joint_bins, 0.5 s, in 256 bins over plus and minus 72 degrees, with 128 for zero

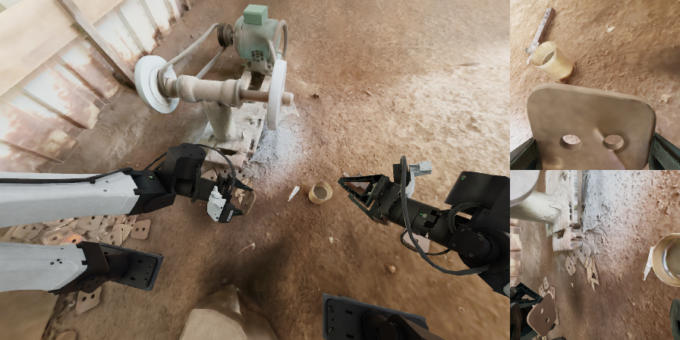R joints -15 76 29 -13 -54 19, 280 -253 214, 49 71 -51, -4 -56 -83, 97. L joints -37 99 36 16 42 65, 222 11 171, 1 -84 -54, -87 26 -41, 69. Camera 135 -74 601, 39 15 -91, 17 -98 -9

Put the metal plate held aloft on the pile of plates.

161 114 107 202 120 190 255 124 131 128 180 142 77 129
